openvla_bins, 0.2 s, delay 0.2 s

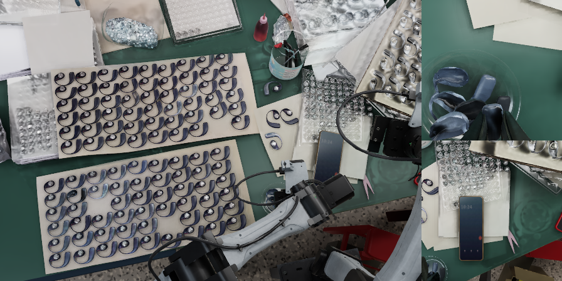R 370 -11 782, 9 -17 98, 98 17 -6, 98. L 200 149 1005, 0 4 100, 99 -11 1, 13. Camera 1049, 0 -31 -95

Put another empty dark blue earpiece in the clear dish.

128 128 128 128 128 128 255 128 128 128 128 129 128 0
